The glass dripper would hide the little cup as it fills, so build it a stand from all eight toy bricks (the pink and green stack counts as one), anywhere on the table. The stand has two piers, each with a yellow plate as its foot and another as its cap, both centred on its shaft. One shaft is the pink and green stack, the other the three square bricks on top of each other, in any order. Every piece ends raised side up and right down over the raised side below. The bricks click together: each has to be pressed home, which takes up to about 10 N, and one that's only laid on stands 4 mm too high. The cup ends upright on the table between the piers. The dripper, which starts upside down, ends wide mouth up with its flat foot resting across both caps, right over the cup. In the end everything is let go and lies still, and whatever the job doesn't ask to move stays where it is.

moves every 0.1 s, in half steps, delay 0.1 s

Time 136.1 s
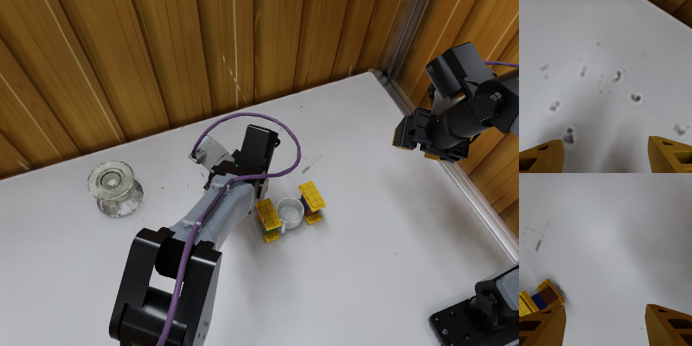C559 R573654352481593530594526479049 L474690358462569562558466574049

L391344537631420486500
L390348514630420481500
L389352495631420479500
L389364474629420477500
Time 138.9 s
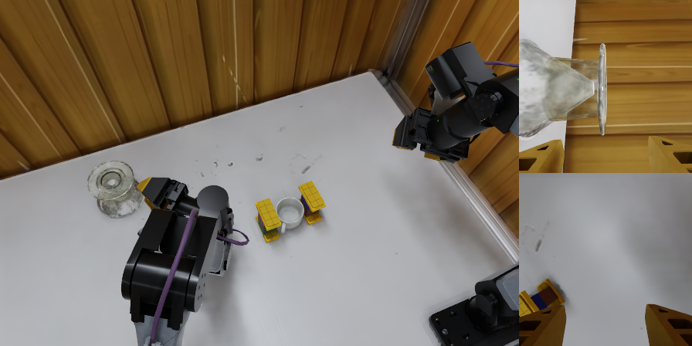C559 R573654352481593530594526479049 L433683346409501541497400497049

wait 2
L494504505
L487504509498502501500
L480504511
L477504514
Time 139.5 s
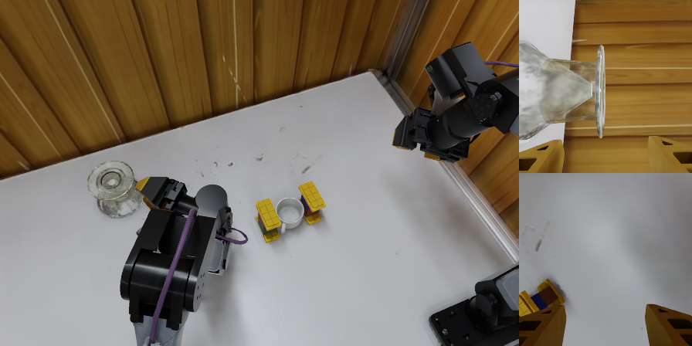C559 R573654352481593530594526479049 L431683346408501540497400497049

L479506517498506501500
L482508518498506499500
L484510518498508499500
L486512519496508499500
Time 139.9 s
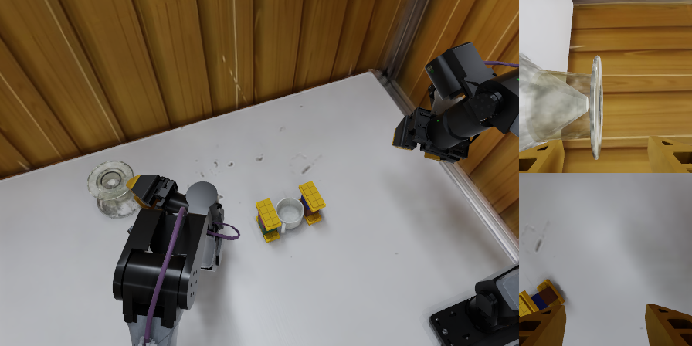C559 R573654352481593530594526479049 L426682347408501539498400496049

L486514519496508501500
L486514519496508501500
L489516518496506501500
L489518516494506500500
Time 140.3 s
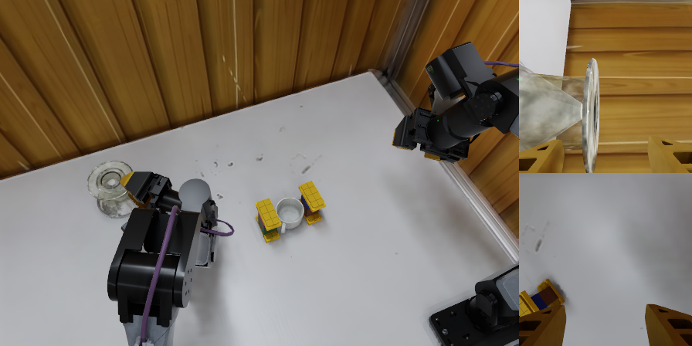C559 R573654352481593530594526479049 L424681348408501539497400495049

L492520514494506500500
L492524512492506500500
L497524512492506500500
L501524511492506500500
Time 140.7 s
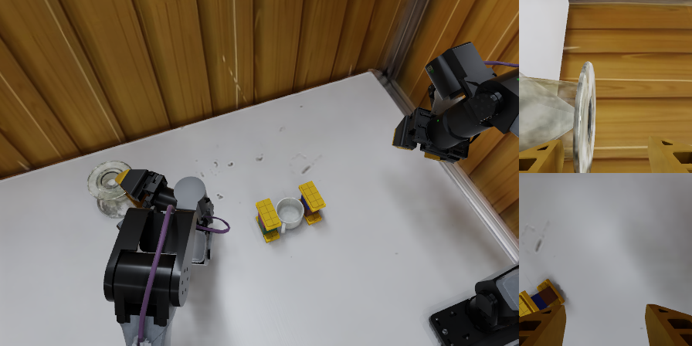C559 R573654352481593530594526479049 L422681349408500538497400495049

L504524509492506500500
L504524509492506500500
L504524509494508500500
L502522507494506500500
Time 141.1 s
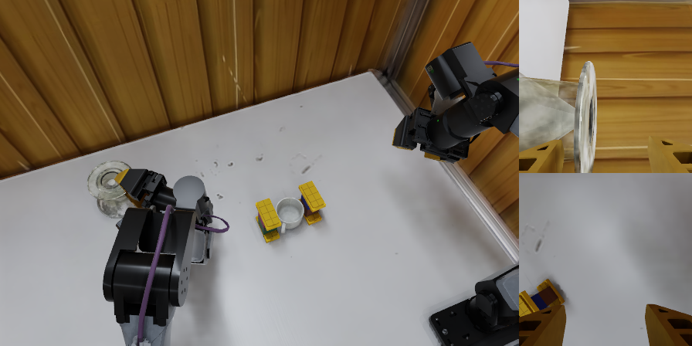C559 R573654352481593530594526479049 L422681350408501540497400496049

L501522504496504501500
L499522502
L500520500
L499510498
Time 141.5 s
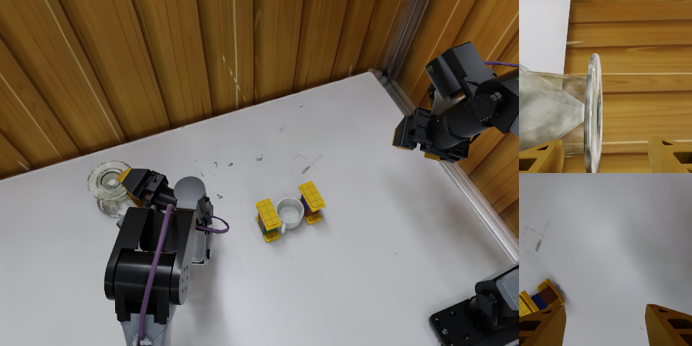C559 R573654352481593530594526479049 L422684350409502541498400498049

hold
hold
hold
L501498498502500501460
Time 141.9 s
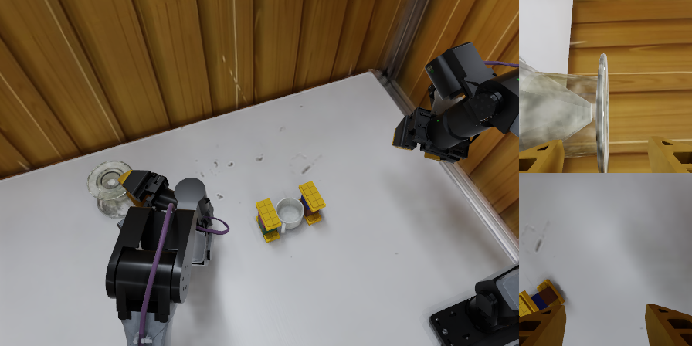C559 R573654352481593530594526479049 L422684350409502541498400499049

L501498498502500501460
L501498498502500501469
L501498498500500500490
hold
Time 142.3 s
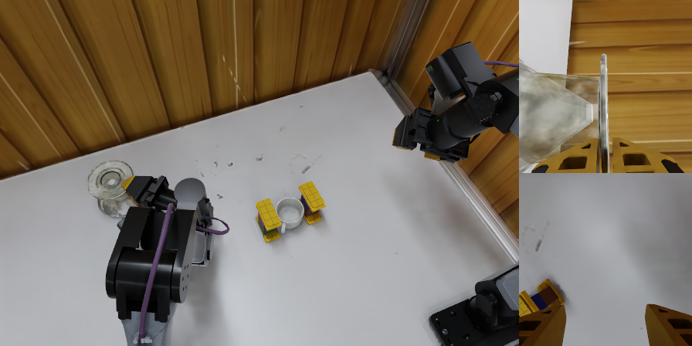C559 R573654352481593530594526479049 L422684350409501541498400498004

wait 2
L501486498
L501470498
L501452498496500499497
L501434498
L518408501474502509497
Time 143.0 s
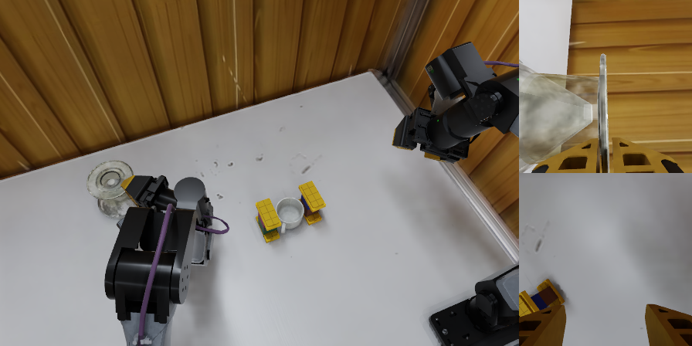C559 R573654352481593530594526479049 L422682350409502541498400501004

L536392504455506520497
L572400504430512534497
L605414505413518543497
L626438505406522550497
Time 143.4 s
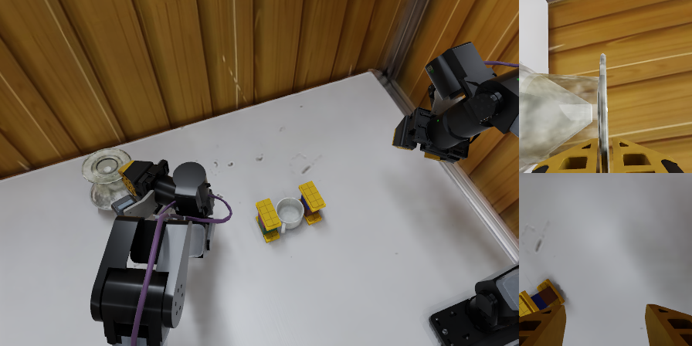C559 R573654352481593530594526479049 L429669352411502546511404524004

L623452500405520554497
L608458494408518559497
L599456489412516560497
L596454486415516563497
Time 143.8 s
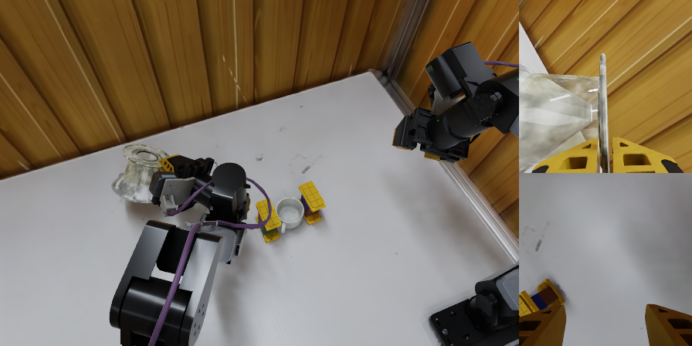C559 R573654352481593530594526479049 L450667353420502559544436562004

L594454484417516565497
L593454479420516568497
L590456476422516569497
L589456474425516572497
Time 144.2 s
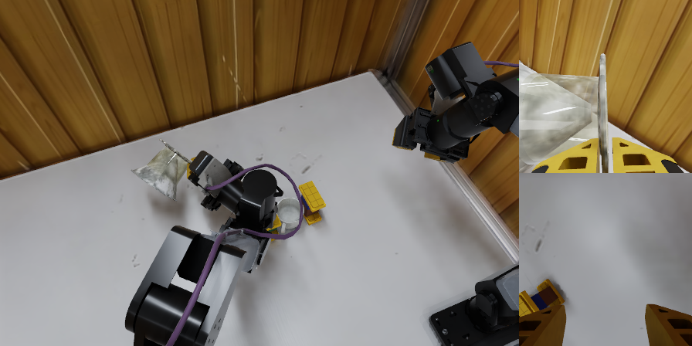C559 R573654352481593530594526479049 L463665353426502567565477572004

L586456469427516573497
L585456466430516576497
L584458462432516578497
L581458457433516581497
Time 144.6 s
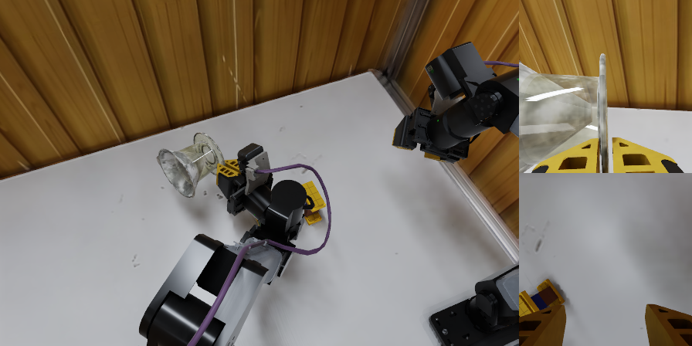C559 R573654352481593530594526479049 L478663351435501576573528562004

L580458452435516581497
L580458448439516582497
L580460446443516583497
L583468443446516586497
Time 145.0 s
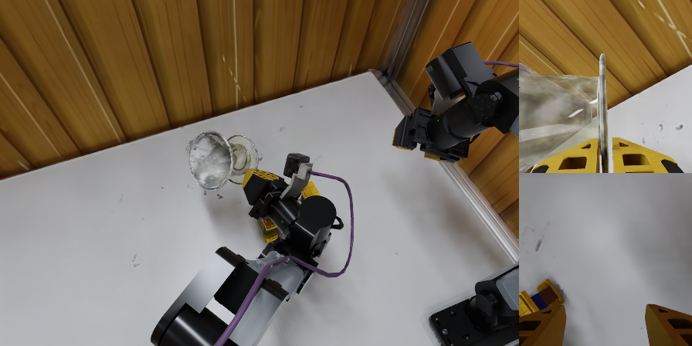C559 R573654352481593530594526479049 L493661346444501583557573538004

L584472439448516585497
L585486437456516581497
L585498435464516575497
L564528444475512557497
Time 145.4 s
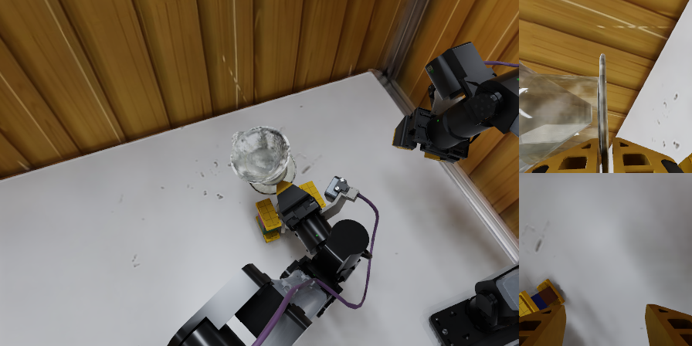C559 R573654352481593530594526479049 L512660338457500590518598508004

L547558453485508539497
L520570468489502524497
L504558478495498511497
L500530485
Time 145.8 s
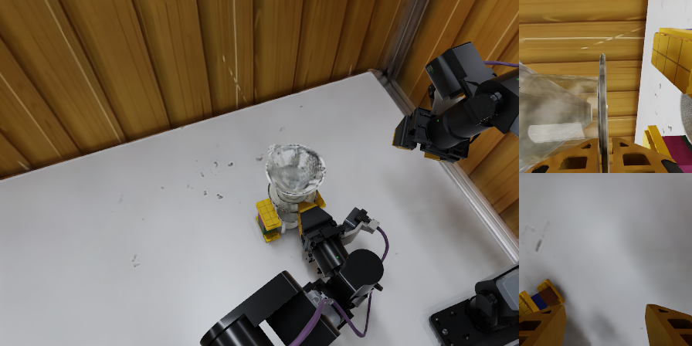C559 R573654352481593530594526479049 L517673335460501592499600498004

L499516487506496493497
L501504488506496493497
L501496488507496492497
L501490488507496492497
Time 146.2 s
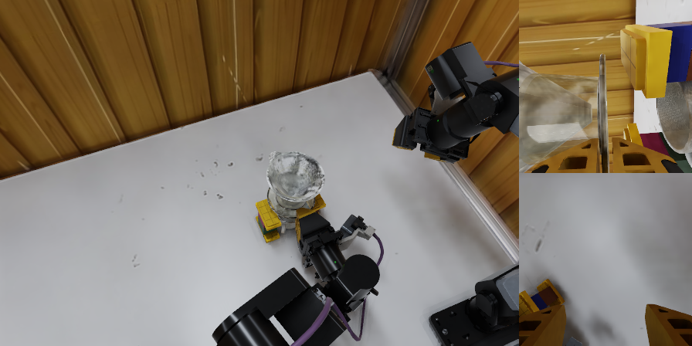C559 R573654352481593530594526479049 L516675334460501592498600498004

L501488488507496490497
L501490488507496492497
L501490488507496492497
L503492490504498493497
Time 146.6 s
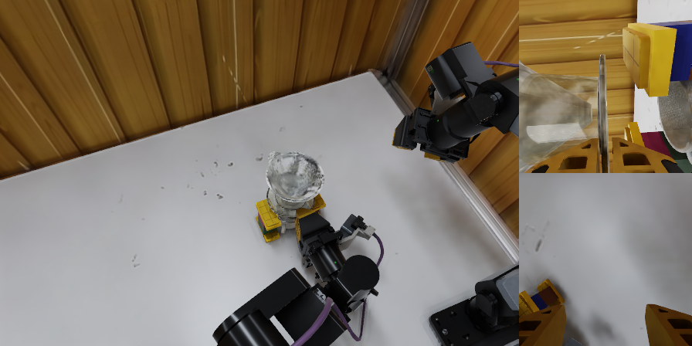C559 R573654352481593530594526479049 L516674334459500591500600500004

L502496492
L501498496
hold
hold
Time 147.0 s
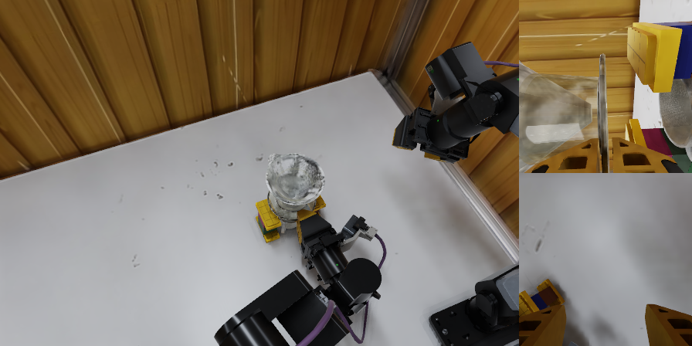C559 R573654352481593530594526479049 L516674333459500591502600501004

hold
hold
L500502500
L499506502500500500497
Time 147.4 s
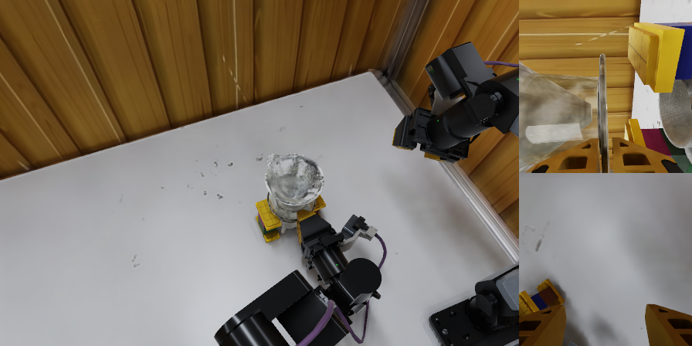C559 R573654352481593530594526479049 L516674333459500591503600501004

L499510502
L499514502
L499520502
L499524502
L499524502
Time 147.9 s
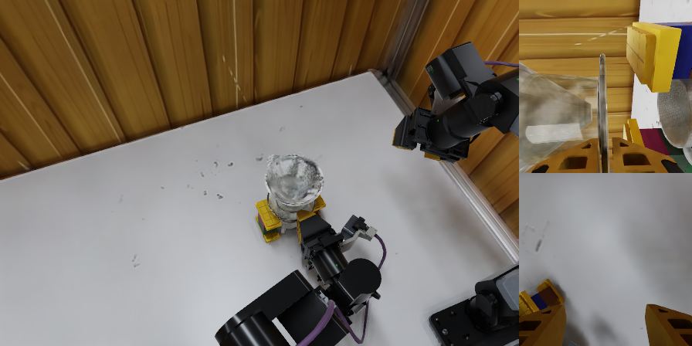C559 R573654352481593530594526479049 L516676333459500591502600501004

L499520502
L499516502
L501514502
L501516502
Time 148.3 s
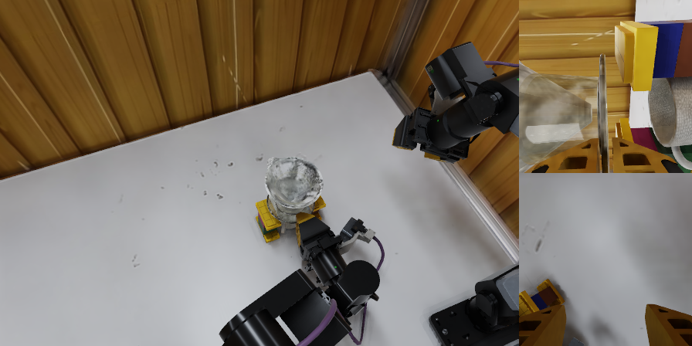C559 R573654352481593530594526479049 L516677333459500591502600500004

L501516502
L501514502
L501510502
L501506502
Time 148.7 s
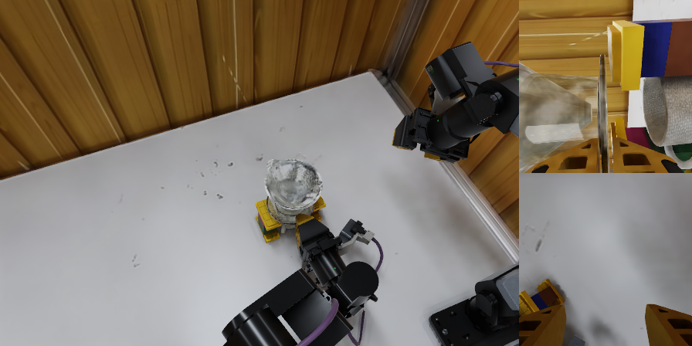C559 R573654352481593530594526479049 L516679333459501591502600500004

L501506502
L501506502
L501506502
L501502502
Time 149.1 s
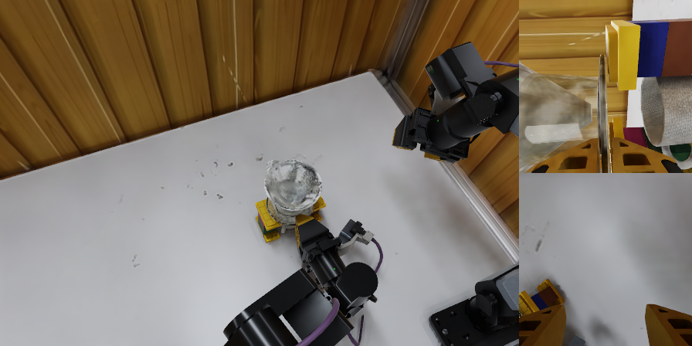C559 R573654352481593530594526479049 L516679333459500591503600501004

hold
hold
hold
hold
hold
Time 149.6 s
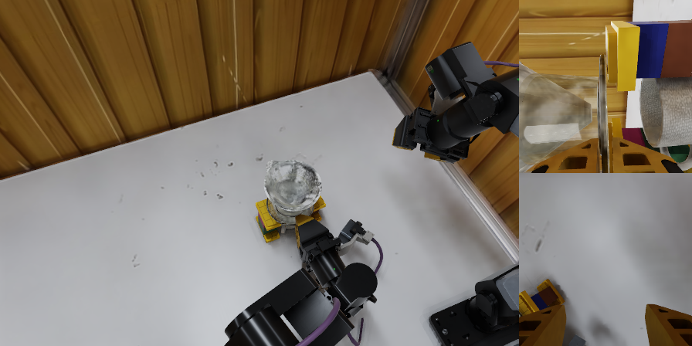C559 R573654352481593530594526479049 L516679333459500591503600501004

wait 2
L501500502499500502535
L501500502499500502535
L500500500499500502524
hold
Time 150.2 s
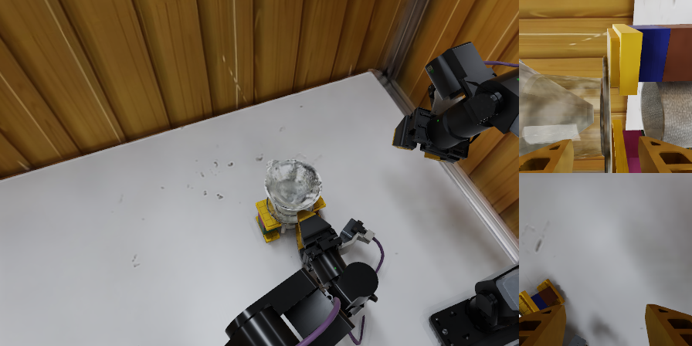C559 R573654352481593530594526479049 L517679333459500591503600501037

hold
hold
L503502488499504502500
L509502477500506500500
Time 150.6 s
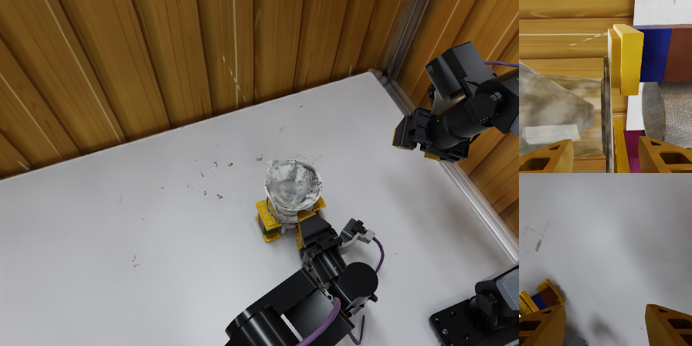C559 R573654352481593530594526479049 L517679333459500591503600502037

L514502467500510500500
L516504459498512501500
L518494451500514500500
L518482445501516498500
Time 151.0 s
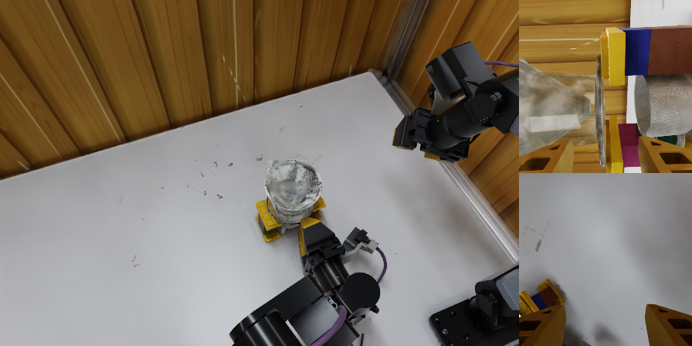C559 R573654352481593530594526479049 L520681327464501593500600499037

L519470441502516494500
L519458441504518493500
L516450453505514489500
L511456463505510489500
